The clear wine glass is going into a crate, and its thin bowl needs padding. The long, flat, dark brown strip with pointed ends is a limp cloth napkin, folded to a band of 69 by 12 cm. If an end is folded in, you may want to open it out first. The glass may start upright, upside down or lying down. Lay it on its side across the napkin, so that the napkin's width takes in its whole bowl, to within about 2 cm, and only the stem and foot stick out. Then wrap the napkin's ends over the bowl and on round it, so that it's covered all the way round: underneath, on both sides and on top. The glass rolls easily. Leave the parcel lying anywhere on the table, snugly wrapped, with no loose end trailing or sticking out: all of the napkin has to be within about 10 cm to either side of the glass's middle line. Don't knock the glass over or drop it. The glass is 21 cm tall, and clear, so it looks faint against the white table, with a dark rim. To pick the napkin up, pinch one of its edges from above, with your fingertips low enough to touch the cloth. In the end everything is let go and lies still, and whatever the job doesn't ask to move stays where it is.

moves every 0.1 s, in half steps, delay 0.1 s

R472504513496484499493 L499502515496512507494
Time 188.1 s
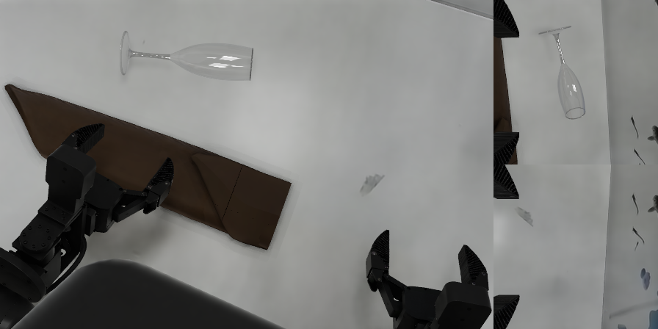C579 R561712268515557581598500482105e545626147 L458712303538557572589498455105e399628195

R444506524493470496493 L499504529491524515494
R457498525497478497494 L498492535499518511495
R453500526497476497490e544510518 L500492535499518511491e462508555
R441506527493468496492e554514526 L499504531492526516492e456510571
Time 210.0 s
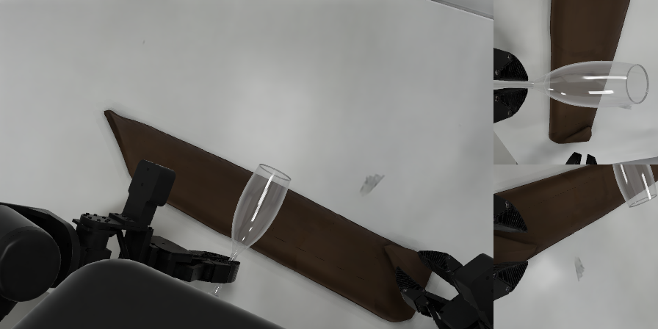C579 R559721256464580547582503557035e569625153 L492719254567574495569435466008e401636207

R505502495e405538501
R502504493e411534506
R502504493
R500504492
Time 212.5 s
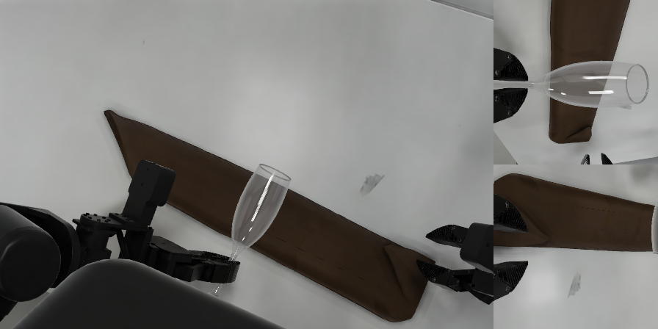C579 R566722261455587520540499592035e579632171 L492719254567574495569435466008e401636207

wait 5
R500524498499502502500 L502518500
R498542499 L502534501
R498544499 L502534501
R500532500 L503526503
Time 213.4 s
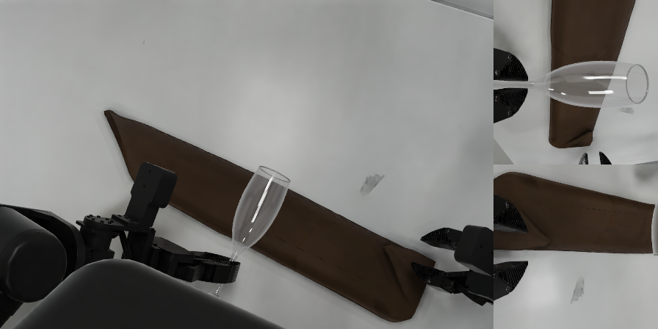C579 R564729260454586520540501591035e578633172 L492724254567574495569436467008e401637208

R502526500 L504522501
R502524501 L502520501e490502517
R500520502 L502516501e488502517
R501516504 L500514502
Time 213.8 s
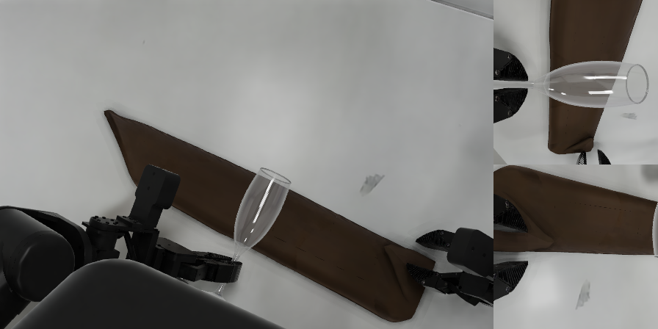C579 R564733259454586520540501591035e577635174 L493727254567574495569435467008e401638210

R501514504 L502512501
R503508503 L502512501
R502504501 L500512502
L502510501
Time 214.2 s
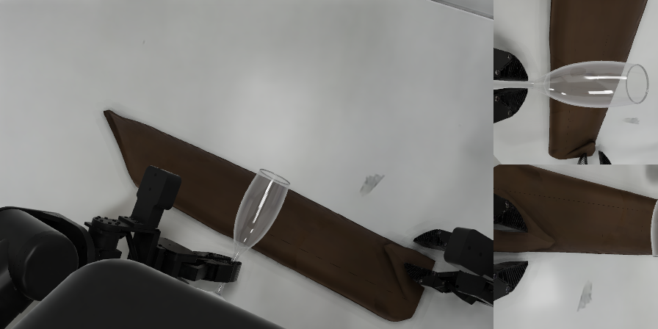C579 R564735260454586520540501591035e577635176 L493730254567574495569435466008e401638212

L500506500
L498504500
L498502500500500502525
L498502500500500502525
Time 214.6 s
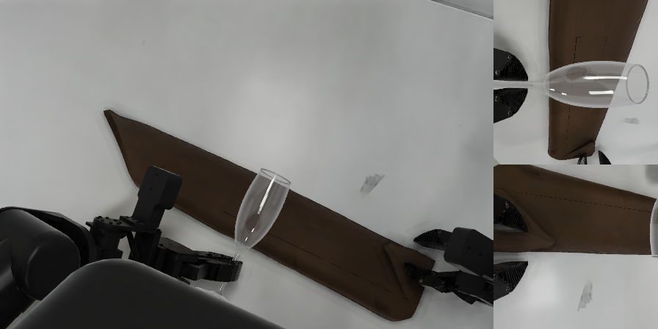C579 R564735260454586520540501591035e577635176 L493731255567574495568435466009e401638212

L500502500500500500521e493498506
L500502500500500500509e493498506
hold
hold
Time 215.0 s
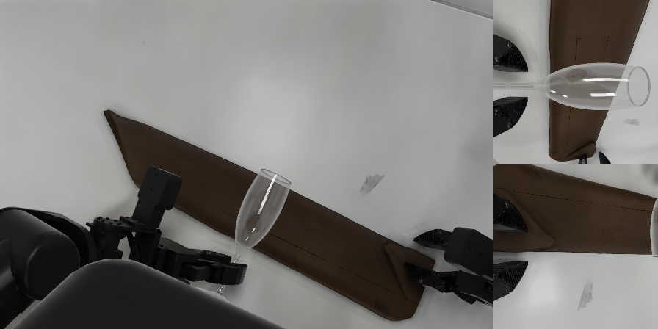C579 R564735260454586520541500591035e577635176 L493731255567574495569436466032e400638213

hold
hold
hold
hold
hold
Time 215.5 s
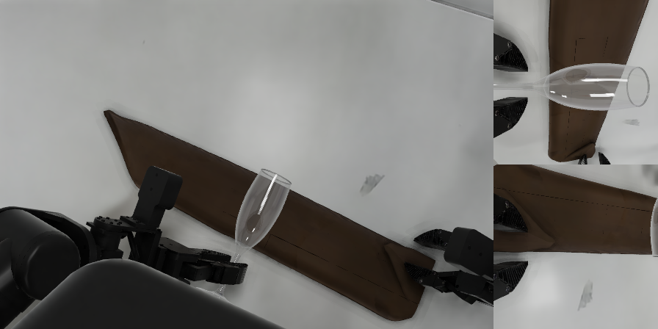C579 R564735260454586520541500591035e577635176 L493731255567574496569436466032e399638213

hold
R502500500500500500465 L480478501
R502498501500500500465 L458456504502502500500
R505498503500500498475 L444450506
R501500496500500498492 L464468503
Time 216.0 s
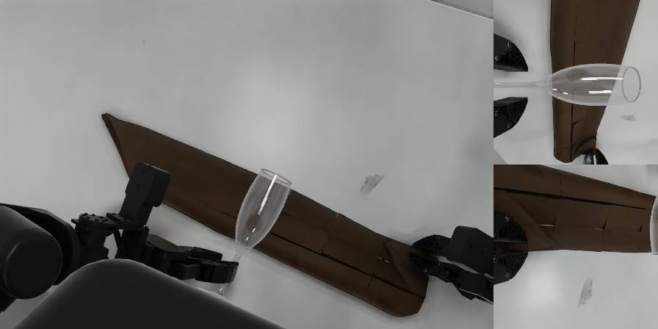C579 R565735261454587521541500591009e577635176 L488725255568574496568435465032e395636213

R499498496500500500492 L464480521509514502500
R497498497500500502492 L456480538515528502500
L468486537513518501500
L480496536513520501500
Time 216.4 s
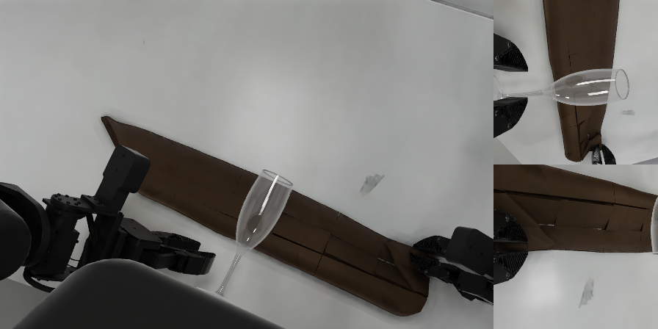C579 R565735260455587521541499591009e577635175 L480720261566575493564439453032e387632220

L479502538516528500500
L473502556521532501500
L473502550521534501500
L474504552521534501500
